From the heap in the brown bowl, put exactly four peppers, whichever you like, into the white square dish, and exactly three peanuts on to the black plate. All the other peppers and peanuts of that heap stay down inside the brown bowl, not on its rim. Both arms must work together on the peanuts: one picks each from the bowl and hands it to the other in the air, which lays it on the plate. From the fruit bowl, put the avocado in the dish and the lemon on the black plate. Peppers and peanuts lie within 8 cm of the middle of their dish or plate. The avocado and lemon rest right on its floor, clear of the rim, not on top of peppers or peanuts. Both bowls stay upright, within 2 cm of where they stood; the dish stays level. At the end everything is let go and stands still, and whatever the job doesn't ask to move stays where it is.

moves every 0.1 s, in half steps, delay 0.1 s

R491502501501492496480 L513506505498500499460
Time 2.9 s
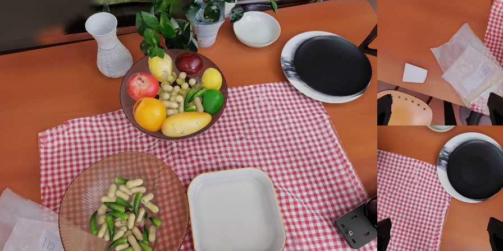C565 R592600337480588542591501541090 L391602240480589540589499545090

R484506503502486494480 L526512512496502499460
R477508504503478491490 L550522521494502498461
R469512508506472489500 L563530525492502497482
R469512508506472489500 L563528525492498497490
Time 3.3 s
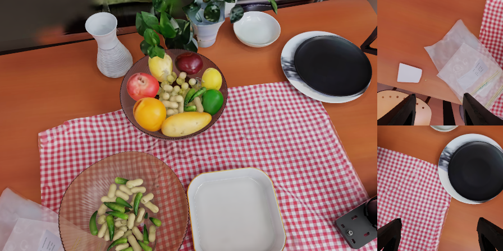C565 R590600337479588542589499546070 L397605243483591538591500541039

R469512510507470488500 L562524523494494498500
R466510511507468488500 L561524525494492498500
R464512512507464486500 L565530526492492497500
R462514511507464486500 L564534528491492497500
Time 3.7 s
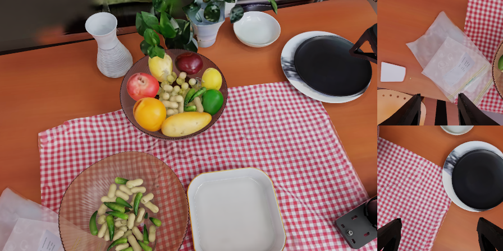C565 R585602337478589541581494558070 L409609248487593535593500536034

R462514511509464486500 L564538530490492498500
R462512510509464486500 L564538530490492498500
R462512510509462486500 L565536531490492498500
R462512511507462486500 L565536531490492498500
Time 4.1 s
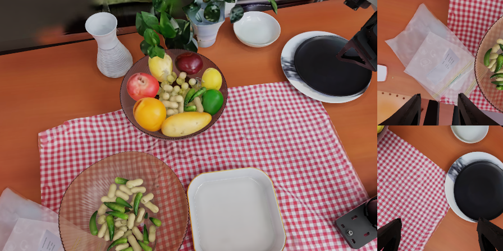C565 R580604338476589539570487571070 L422615253489595530594500534034

R462512511508462484500 L564536530490492498500
R462512511508462484500 L565532531492492497500
R462508511511462487500 L565528532492492497500
R462504511511464487500 L568524536494494498500
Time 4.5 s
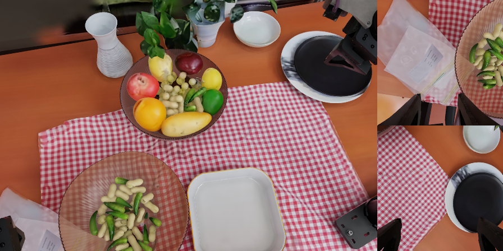C565 R575607339476590536557482581070 L432621257491597524595501532034

R462504511511464487500 L569522538494494498500
R460506511509462486500 L570524536494496498500
R459502513511462487500 L570524536494496498500
R459498513512462490500 L570524535492496497500
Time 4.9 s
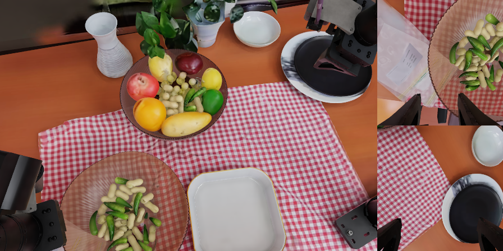C565 R569610340476591534539477589070 L446628263493598518595502530034

R457496512512462490500 L572524535492496497500
R457496512512462490500 L573526533491496497500
R457498512510462489500 L574528530491498495500
R458500510510462489500 L575528528489498494500
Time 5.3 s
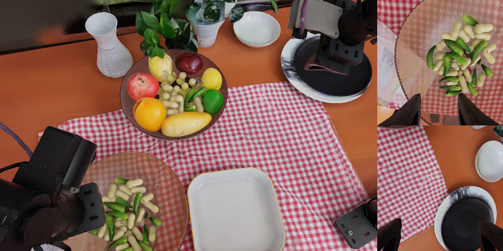C565 R564611341476591533521472594070 L458633270494599514596502529034

R460500511510462489500 L576528526489498496500
R453502511512456485500 L551518517491498497500
R446504512513452483500 L525508501492496499500
R442506513513448483500 L502500488492496499500
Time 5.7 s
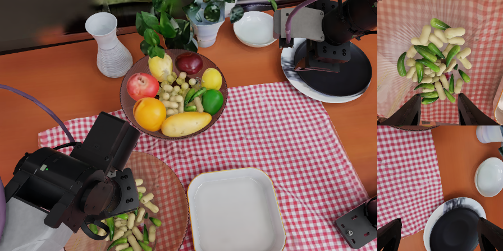C565 R558613343476592531501469595070 L469638275496599512596500527034

R443508511513446483500 L495494490494496500500
R445508511513446481500 L495494490494496500500
R445508510513444481500 L495494490496496500500
R443508509513444481500 L495494492496496500500
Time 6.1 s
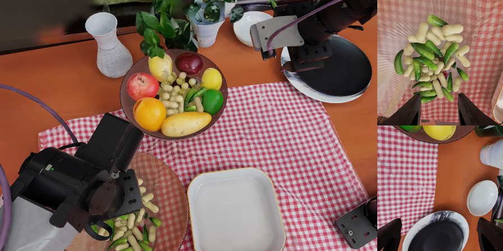C565 R551616344476593529478466592070 L470638275497599511596500527034

R446512508511444481500 L495496492496496500500
R446512508511444481500 L495496492496496500500
R447514506510444478500 L495496492496496500500
R447514504510444478500 L495496492496496500500
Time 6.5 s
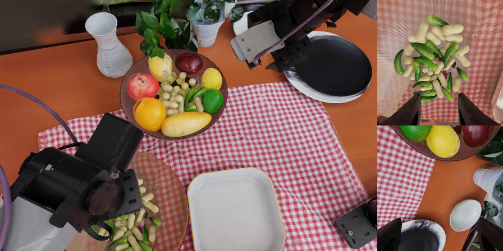C565 R541618347477593528450464579070 L470638275497599511596500527034

R451516501509444476500 L495496492
R453518500507444475500 L495496492
R454520498507444475500 L496496494
R458520497506448477500 L497496497
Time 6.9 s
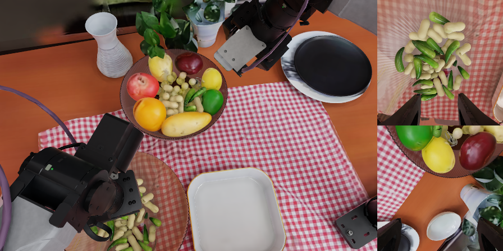C565 R531620349478594527428466561070 L470638274496599510596501528034

R466520494505452476500 L498496499
R472516494503458480500 L498496499
R486512493502470484500 L500496500
R491512490499476485500 L499496502
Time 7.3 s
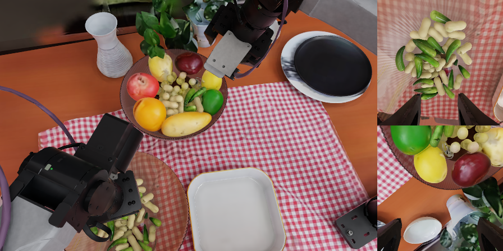C565 R525622350479594527416469544070 L470638274496599509596501529034

R492512488499478485500 L497496501
R486512491500478487500 L500496500
R486516491499478487500
R486518491499478487500
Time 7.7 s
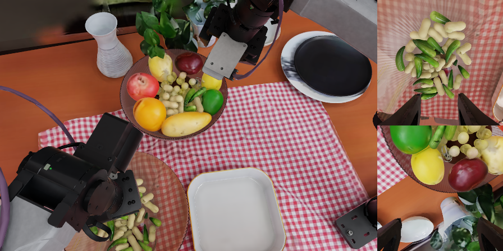C565 R522623350481595526410472534070 L470638274497599510596501529034

R486514491499478487500
R493514489498484489500
R499512487497488490500
R503510486497492490500
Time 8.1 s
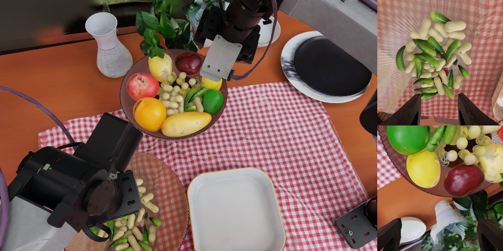C565 R520624351481595526407474527070 L470637274496599510596501529034

R504510489496494492500
R504510489496496492500
R502508488496496494500
R502508488496496494500
R502508488496496494500
R502508488496496494500
R502508488496496494500
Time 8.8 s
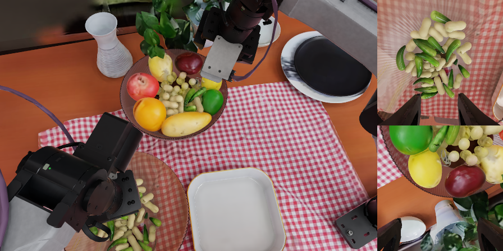C565 R520624351482595526407475526070 L470637274496599509596501529034

R502508490498496495500
R500508494
R499506497
R501504498
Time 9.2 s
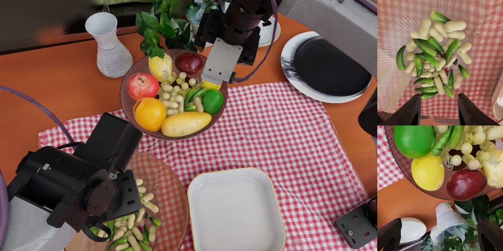C565 R520624350483595524406476525070 L470637274496599509596501529034

R501504498
R501504498
R500504500
R500504500
R500504500
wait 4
R497522501498500495484 L497504501500496500484
R493538502495498492484 L497506501501490498484
R491554501493498491492 L497512501504476495491
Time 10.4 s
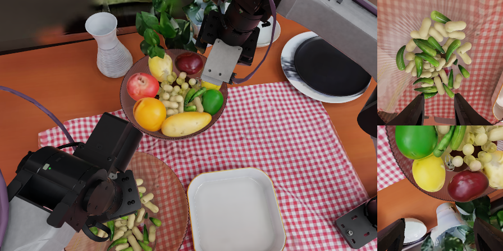C565 R520625349483596524406477525063 L470637274496599509596501529027

R491558501491498490500 L495518502505464491500
R492554499493498491500 L494524500508454490500
R492552499493500491500 L493518502511450487500
R494536500496500494500 L496508505514446486500
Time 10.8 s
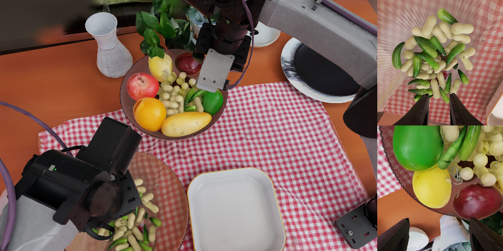C565 R519634350489598519404485525055 L469642274497600508590499544019

R496520500 L497500508518444485500
R499504502 L497502508518444485500
L496508505516444487500
L495516507514444486500
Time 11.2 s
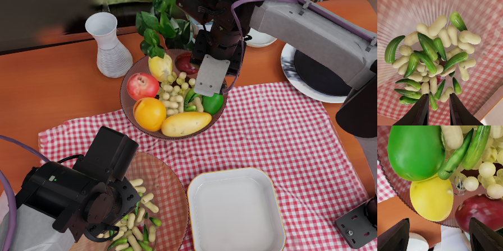C565 R518638350491598518404487525055 L468646273499599512575493566019

L495520507513442488500
L494526504509454493500
L497524503506468496500
L497520503503478499500
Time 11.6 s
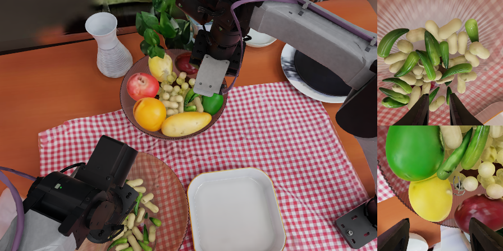C565 R518638350491598518404487525055 L468651273499599513556490582019

R502494501 L494522500500486500500
R500494500 L492528497497490503500
R500492500 L492534493494492504500
R500494500 L490536492494492504500
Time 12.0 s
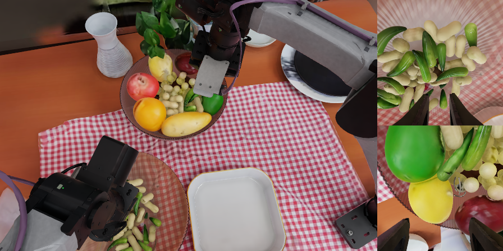C565 R518639350491598518404487525055 L468653275500599514550488586019

R500492500 L489534490494494504500
R500492500 L489532490494494504500
R502492501 L490526492496496505500
R500494500 L490520492496496505500
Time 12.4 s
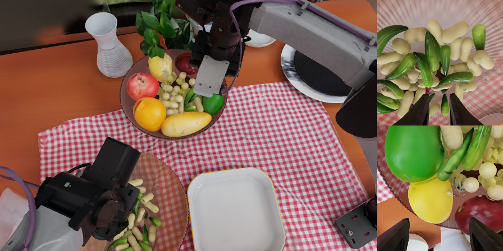C565 R518639350491598518404487525055 L468656274499599512548490587019

R502494501 L490516492
R500492500 L490514492
R502494501 L490514492
R502492501 L490514492
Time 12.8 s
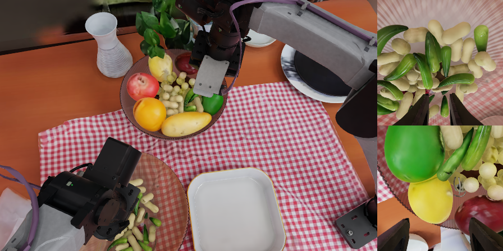C565 R518639350491598518404487525055 L468656274499599512547490588019

R502492501 L490514492
R500492500 L490512492
R502492501 L493508495
R502492501 L496502499
R502492501 L497500501
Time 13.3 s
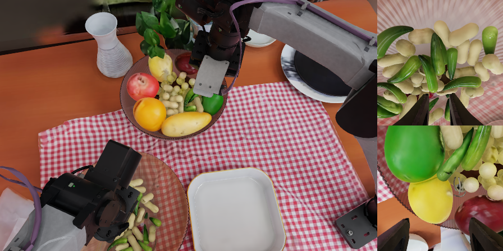C565 R518639350491598518404487525055 L467658273497599510547492588019

R502492501
R502492501
R500492500
R500512500496500499500 L497516497497500503500
R500534500494500493500 L496530494492500504500
R500548500493500491500 L495540492490500505500
R502562501490500488500 L493544489487500506500
R502562501490500488500 L495534490490500505500
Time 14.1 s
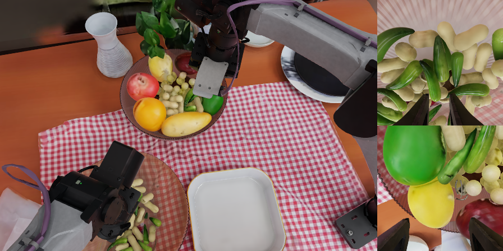C565 R518641350493598517404489525055 L466663273495600507547497588019

R503552499491500490500 L496524492492500504500
R503534499494500493500 L498514495
R502524501 L497508497
R502520501 L497504497
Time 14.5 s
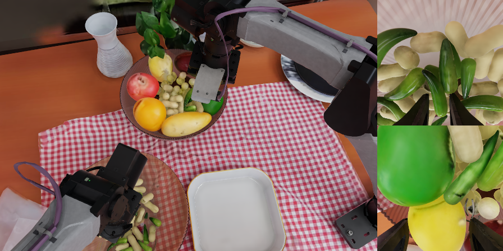C565 R518647350497599514403493525055 L466667272493600503547501588019

R502518501 L497504497
R503518499 L497504497
R503516499 L497504497
R503516499497500497495 L497502497497500501495
R503516499497500497495 L497502497497500501495
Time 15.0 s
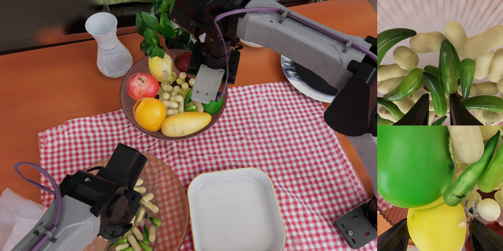C565 R518648350497599514403493525054 L466667272493600503547501588018

R503514499497500497492 L499496497500500500493
R501514498497500497492 L498490499500500500494
R501514498496500499492 L498490499500500500495
R501514498496500499492 L500490500502500501495
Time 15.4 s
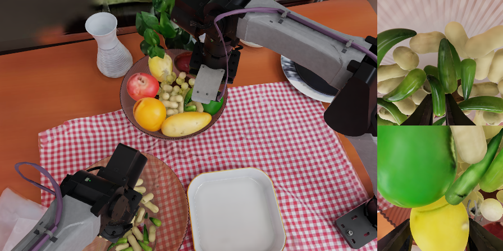C565 R518648350497599514403494525047 L466667272493600503547501588011

R501510498496500499492 L498490499502500501495
R501506498496500499495 L498488499503500499495
R501506498498500499495 L500468504508500496506
R501506498498500499506 L504448508513500494500
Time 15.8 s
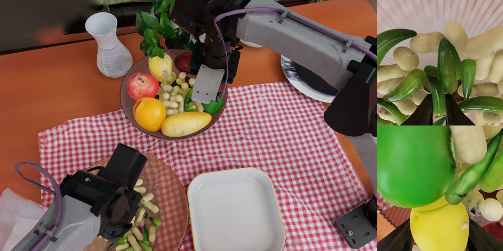C565 R518648350497599514403494525046 L466667272493600503547501588011

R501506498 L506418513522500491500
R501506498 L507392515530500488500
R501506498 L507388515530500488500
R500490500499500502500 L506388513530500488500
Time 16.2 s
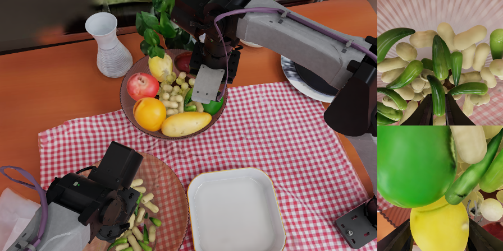C565 R518648350497599514403494525046 L467659273497599511547492588009

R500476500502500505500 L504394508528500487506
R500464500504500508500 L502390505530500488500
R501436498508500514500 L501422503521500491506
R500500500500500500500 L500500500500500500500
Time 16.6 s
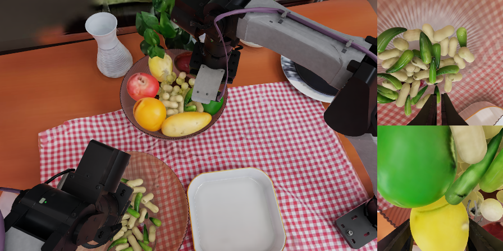C565 R518648350497599514403494525046 L467645275502597524546478586003

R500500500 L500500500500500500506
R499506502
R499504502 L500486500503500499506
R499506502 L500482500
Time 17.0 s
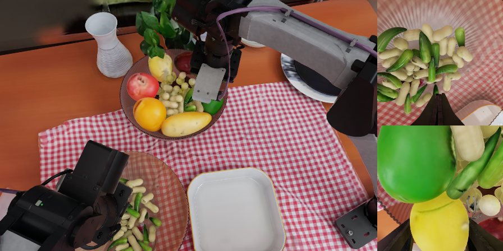C565 R518647350496599515403493525046 L467646275502597523546478586000

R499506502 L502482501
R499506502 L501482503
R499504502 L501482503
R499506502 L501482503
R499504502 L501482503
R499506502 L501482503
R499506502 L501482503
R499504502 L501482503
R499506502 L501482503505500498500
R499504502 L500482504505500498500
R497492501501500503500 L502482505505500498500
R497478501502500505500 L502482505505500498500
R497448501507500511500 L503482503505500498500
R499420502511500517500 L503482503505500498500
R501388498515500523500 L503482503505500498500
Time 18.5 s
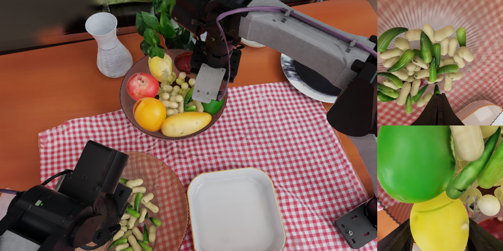C565 R518647350496599515403493525046 L467646274502597523546479586000

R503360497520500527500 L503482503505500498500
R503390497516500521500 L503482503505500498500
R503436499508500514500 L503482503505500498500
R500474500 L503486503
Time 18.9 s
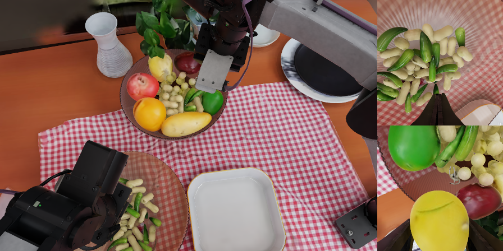C565 R518632350487597522405482524046 L467645275502597524545478586000

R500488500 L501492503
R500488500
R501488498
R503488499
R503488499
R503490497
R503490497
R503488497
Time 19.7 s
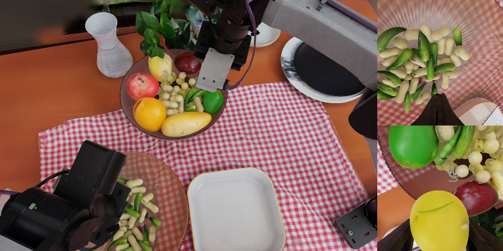C565 R518632350487597523405481524046 L467644275503597525545477586000

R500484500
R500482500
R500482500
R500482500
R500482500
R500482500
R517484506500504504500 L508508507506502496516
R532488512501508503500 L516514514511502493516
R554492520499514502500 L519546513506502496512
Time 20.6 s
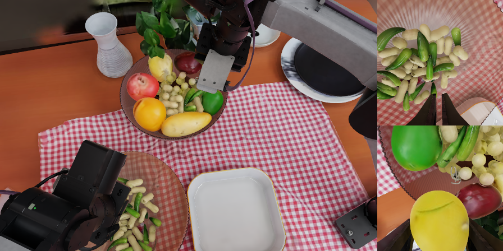C565 R519633349488597522405482524046 L467643275503597525545476586005

R573488533502522505500 L518578509496502499500
R583484541504524508500 L517602506490502503500
R557478532505520508500 L514594503489502502500
R550478531507518509500 L510574495489502502500
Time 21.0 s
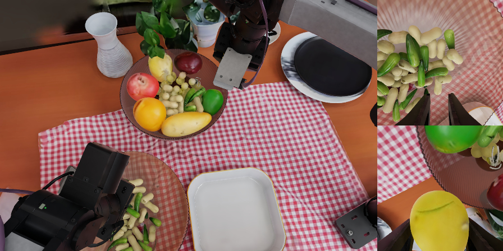C565 R532636353493598520407486534046 L469649278504596529545473585016

R554486533505520508500 L509546493493502502500
R573494533504522506500 L508532495
R563488532504520506500 L507534492494502500500
R562486534505522508500 L506534489491502501500
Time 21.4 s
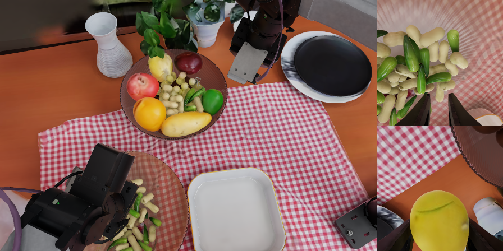C565 R542637357495598520410487542046 L469652279504596528545473585016

R562486534505520508500 L506534489491502501500
R573492533504522506500 L505534487491502501500
R560488529504520506500 L505534487491502501500
R562490529504520506500 L505534487491502501500
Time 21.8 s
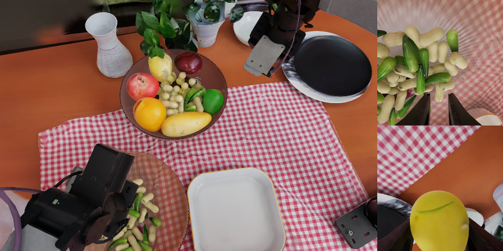C565 R553639361497598520416486552046 L469652279504596528545473585016

R564490530504520506500 L505534487491502501500
R574494532502522505500 L505534487491502501500
R562490529505518504500 L504534489491502501500
R562492527505518504500 L503528491493500502500
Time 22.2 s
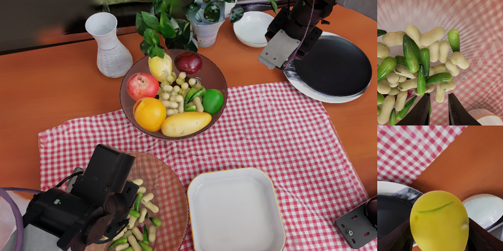C565 R564641366499598520422487561046 L469654278504596527545474585016

R564492528505518504500 L502514494
R576492532503522503500 L503504499
R562490527503518503500 L501504498
R564494528503518503500
